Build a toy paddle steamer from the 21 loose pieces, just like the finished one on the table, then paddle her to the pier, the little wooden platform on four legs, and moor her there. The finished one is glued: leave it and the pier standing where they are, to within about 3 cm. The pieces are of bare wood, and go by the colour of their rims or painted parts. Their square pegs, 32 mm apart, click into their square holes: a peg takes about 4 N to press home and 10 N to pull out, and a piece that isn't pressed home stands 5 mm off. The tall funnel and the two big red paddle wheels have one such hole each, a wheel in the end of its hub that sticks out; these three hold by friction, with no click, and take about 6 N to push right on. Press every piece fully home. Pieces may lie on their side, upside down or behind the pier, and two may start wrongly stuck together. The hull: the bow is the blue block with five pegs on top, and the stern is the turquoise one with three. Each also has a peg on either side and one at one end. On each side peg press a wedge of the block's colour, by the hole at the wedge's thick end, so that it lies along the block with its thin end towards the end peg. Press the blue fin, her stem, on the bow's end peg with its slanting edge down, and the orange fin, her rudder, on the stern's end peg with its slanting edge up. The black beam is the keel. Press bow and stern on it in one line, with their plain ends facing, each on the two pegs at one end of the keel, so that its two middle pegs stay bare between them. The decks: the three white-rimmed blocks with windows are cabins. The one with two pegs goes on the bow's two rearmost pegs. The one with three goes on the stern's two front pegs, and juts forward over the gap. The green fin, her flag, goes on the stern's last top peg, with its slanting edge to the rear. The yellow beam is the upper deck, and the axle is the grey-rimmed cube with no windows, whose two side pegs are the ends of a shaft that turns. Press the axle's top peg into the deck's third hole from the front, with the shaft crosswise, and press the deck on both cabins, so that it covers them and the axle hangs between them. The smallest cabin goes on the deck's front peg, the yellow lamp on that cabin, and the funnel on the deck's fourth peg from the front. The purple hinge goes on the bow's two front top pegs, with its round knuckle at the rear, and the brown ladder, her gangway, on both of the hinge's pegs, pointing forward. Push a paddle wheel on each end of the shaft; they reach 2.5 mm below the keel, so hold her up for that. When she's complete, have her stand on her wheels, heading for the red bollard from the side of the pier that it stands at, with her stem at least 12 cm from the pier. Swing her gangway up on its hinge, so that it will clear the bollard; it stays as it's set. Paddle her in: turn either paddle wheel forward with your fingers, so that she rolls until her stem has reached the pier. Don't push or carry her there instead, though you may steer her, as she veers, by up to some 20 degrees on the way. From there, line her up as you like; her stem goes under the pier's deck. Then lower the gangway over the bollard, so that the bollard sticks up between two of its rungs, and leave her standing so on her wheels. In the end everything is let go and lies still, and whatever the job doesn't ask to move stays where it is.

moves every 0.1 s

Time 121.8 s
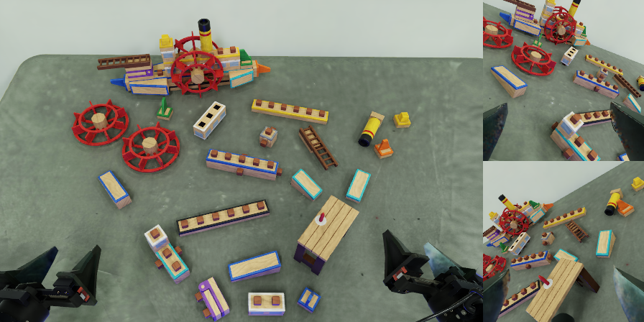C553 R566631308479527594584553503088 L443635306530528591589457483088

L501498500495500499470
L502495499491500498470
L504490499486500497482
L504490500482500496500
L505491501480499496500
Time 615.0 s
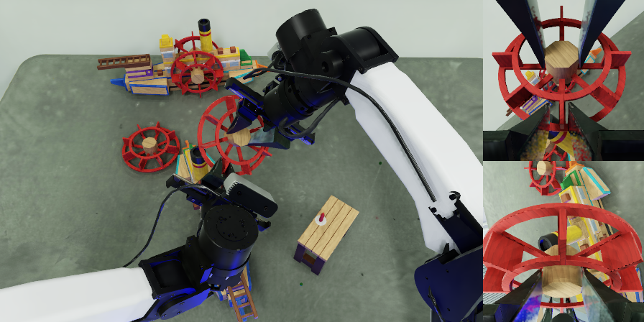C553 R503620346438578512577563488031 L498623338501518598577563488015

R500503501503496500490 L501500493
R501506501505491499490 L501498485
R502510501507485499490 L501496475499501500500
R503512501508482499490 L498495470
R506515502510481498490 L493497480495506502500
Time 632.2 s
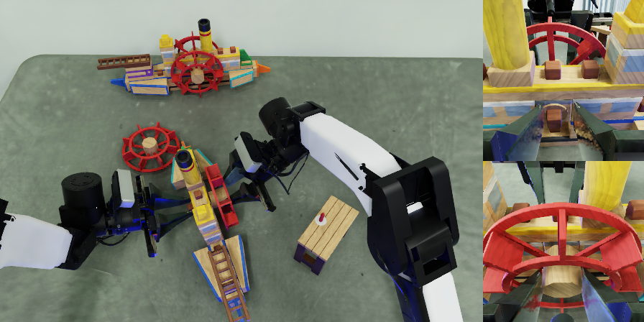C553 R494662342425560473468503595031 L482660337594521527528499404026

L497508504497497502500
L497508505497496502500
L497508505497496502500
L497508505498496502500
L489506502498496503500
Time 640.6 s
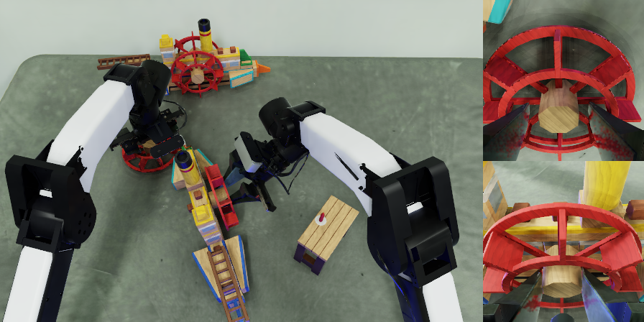C553 R494661342425561472468503595031 L452674384485597521416499445051

L500500500500500500460
L500500500500500500463
L500500500500500500470
L500500500500500500470
L500500500500500500470
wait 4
L499487497
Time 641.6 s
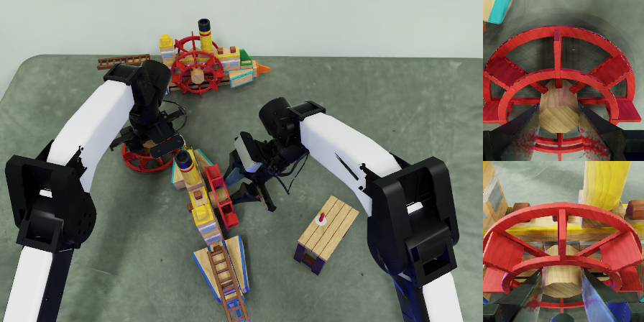C553 R494661342425561472468503595031 L452673384485597521416499445031

L499474493
L496462486501497496490
L493453481501493493490
L492466479501488489490
L489485476500484487490
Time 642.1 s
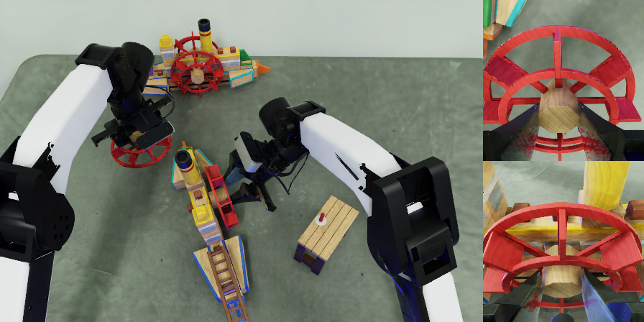C553 R494661342425561472468503595031 L450659377491598519420505440031

L495497481501483484490
L500497488503483483490
L505496492504484482490
L507496492503484482490
L508495493503484482490
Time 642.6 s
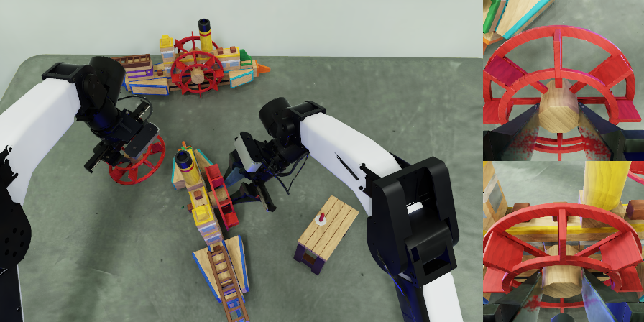C553 R494661342425561472468503595031 L449661368511598518441520422031

L509495494503484482490
L509494494503485481490
L509493494502485481490
L510492493501486480490
L511491492501486480490
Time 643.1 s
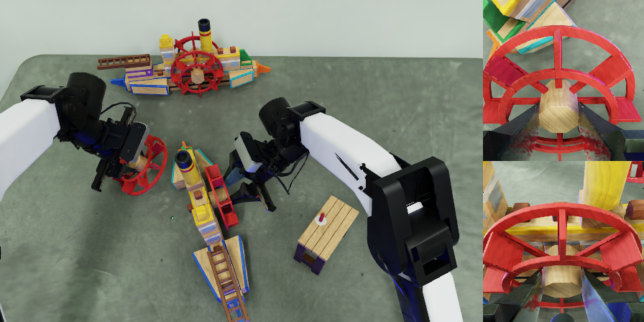C553 R494661342425560472468503595031 L452661362534591522471533410031

L511490491501486480490
L510489492501487480490
L511488492500488479490
L511487490499488478490
L511486488499489478490
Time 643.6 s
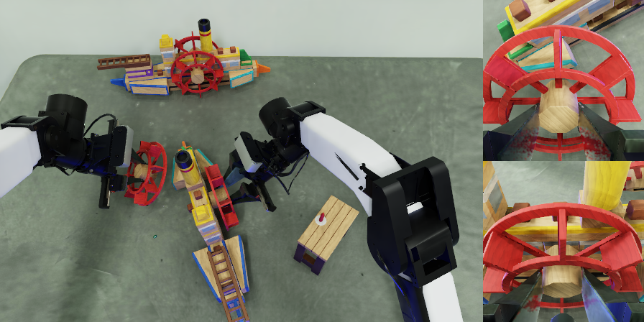C553 R494661342425560472468503595031 L456659355555579528499533406031

L511485487498490478490
L510485486498491478490
L510485484497491478490
L510484482497492478490
L510483481497493478490
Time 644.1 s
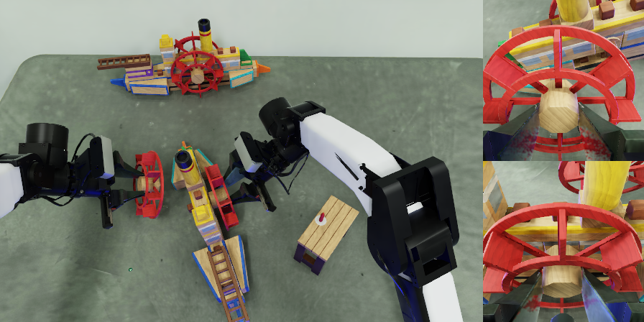C553 R494661342425560472468503595031 L460656346573561531523522405031

L510483480496495478490
L510484479496496479490
L509486480496497481490
L508487482497498484490
L507488484498499487490
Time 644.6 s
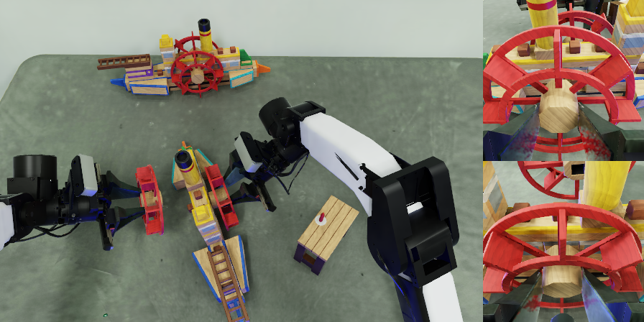C553 R494661342425560472468503595031 L463653336585542531532504405031

L506490486498500489490
L504491492500500492490
L506494496501500495490
L507497498502500496490
L506497499502500497490
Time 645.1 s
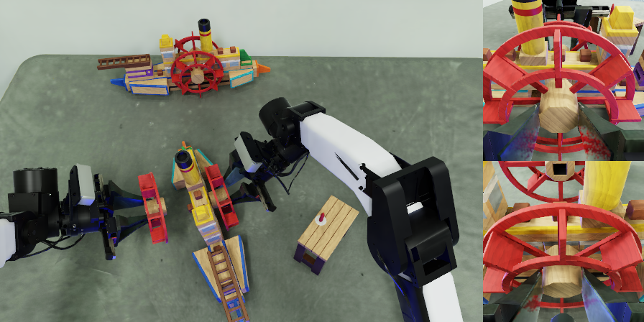C553 R494661342425560472468503595031 L466653332589535530533498406031

L505497501
L506498502
L505499502
L505500502
L505501503
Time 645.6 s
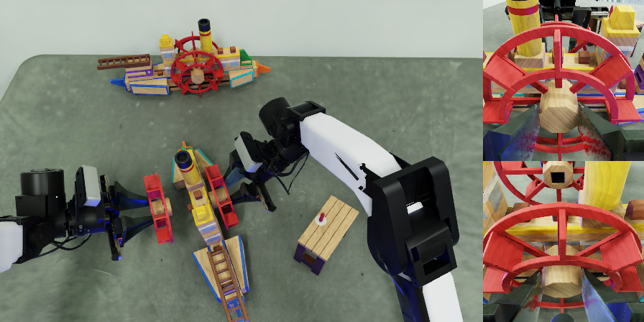C553 R494661342425560472468503595031 L468654332589534530532498405031

L504499502
L501497502
L500497502
L500497501
L500497501
L500497501
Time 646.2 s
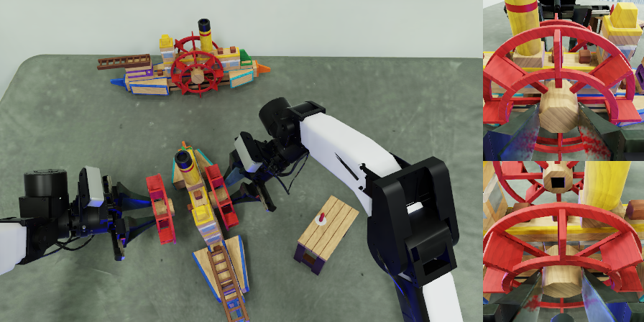C553 R494661342425560472468503595031 L469655333589534530533498405031

L500496501
L500497501
hold
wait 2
R501501500499500502490 L502502500
R502501500498500504490 L504505501499500499490
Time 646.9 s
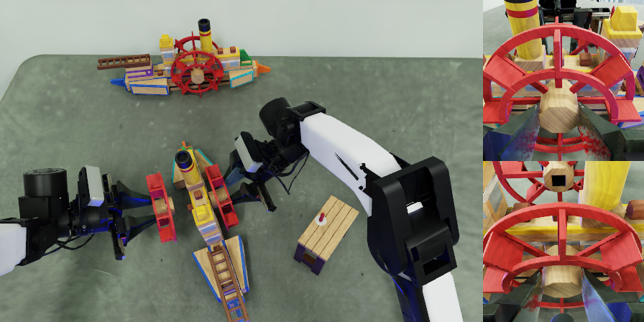C553 R494661342425560472468503595031 L469654333589533531533499406031

R503501500497500507490 L505506502
R503501500497500508490 L505507502498500500490
R502501500498500508490 L505507501
R501500499498499508490 L505507501498500500490
R501500499497499508490 L505507502
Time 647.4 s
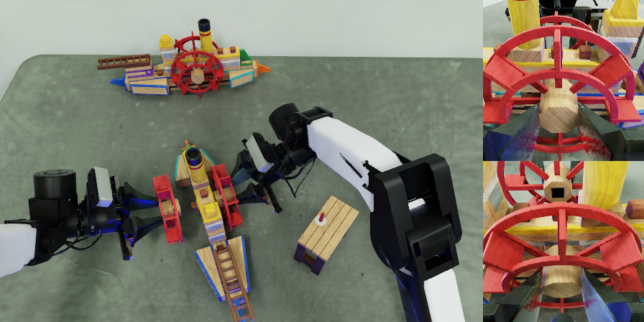C553 R496662343419551470468504595031 L472657334589533530532497405031

R501500499497499509490 L505508502498500499490
R501500499497499509490 L504508502
R501500498497499509490 L504507501498500499490
R499500498498499506490 L503505501
R499501497498499506490 L503503501
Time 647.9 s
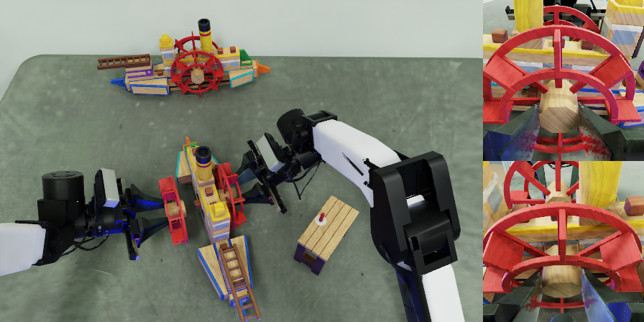C553 R498663343415542469467504594031 L474659334590533529532495405031

R500501497498499507490 L504502501
R499501497498499506490 L505502502
R498501497498499504490 L505502502
R497501497 L504502503
R497501497 L505502503
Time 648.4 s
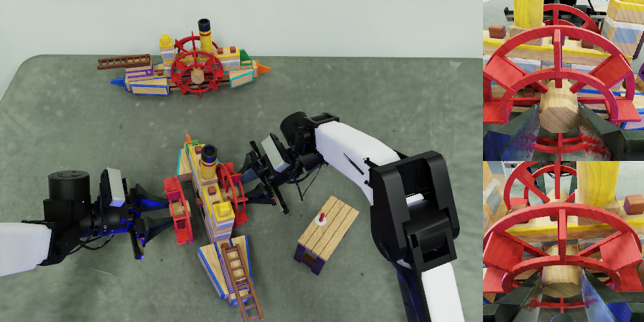C553 R499662344412537468467503594031 L476660335590533529532495405031

R497502497 L503501503
R497501497 L501501502
R497501497
R497501497
R497501497
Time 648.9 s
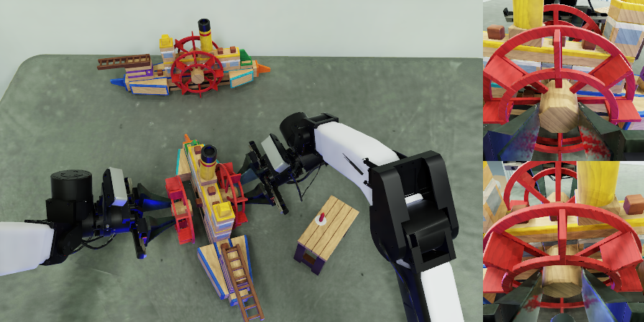C553 R498662343412536468467503594031 L477660335590533529532495405031

R498501497
R500501498
hold
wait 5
L501498501501499502490
L502496502502499503490
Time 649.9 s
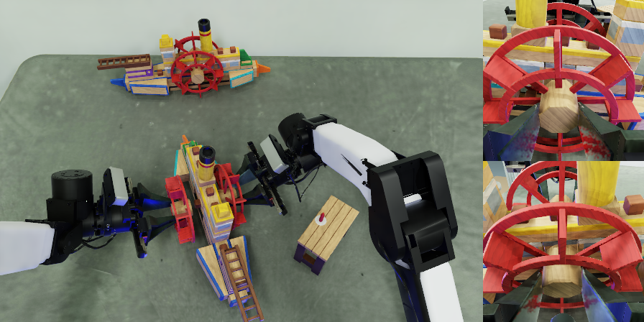C553 R498662343412535468466502594031 L477660336589534530533495406031

L504496502
L505498501
L505500500
L505500501
L505500502
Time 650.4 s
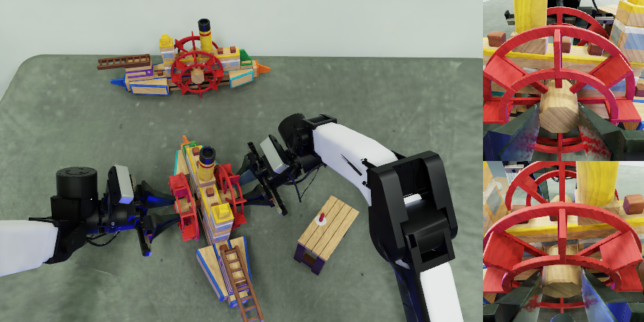C553 R498662343412535467466503594031 L479659336589535530533497406031

L505500502
L504499502
L503499502
L503499502
L503499501
L503499501
L503499501
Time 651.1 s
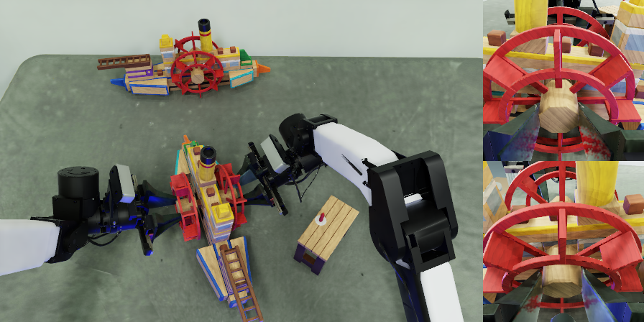C553 R498662343412535467467503594031 L479660336589535530533496406031

L503499501
L502499501
L502499501
L502499501
L502500501
L502499501
L502499501
L502500501
R496498498501499501490 L508498502501501499490
R493496496500498502490 L513497503502503498490
R492495495500498503490 L513497503502503498490
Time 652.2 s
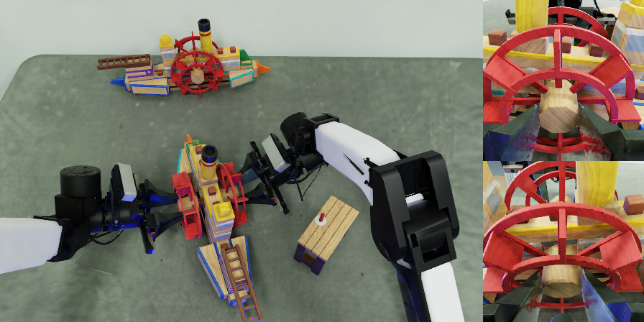C553 R499662343412536468467504594031 L480660337589534530533495406031

R491495494500498503490 L511496501503502499490
R490495493500498504490 L510496499504500501490
R489495493500497504490 L510496499505501502490
R489495493500497504490 L510496498505502503490
R489495492499497504490 L509496498502503502490
